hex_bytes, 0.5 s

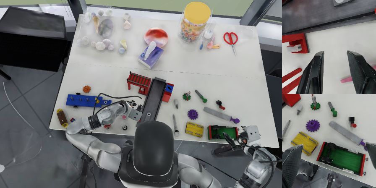R 414 808 171, -24 61 75, 96 1 30, 86. L -22 934 317, 44 83 33, -42 52 -74, 30. Camera 993, 2 92 39, 100 -2 0

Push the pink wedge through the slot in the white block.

8008008008008008000007ED9057585C073EBCAA4A
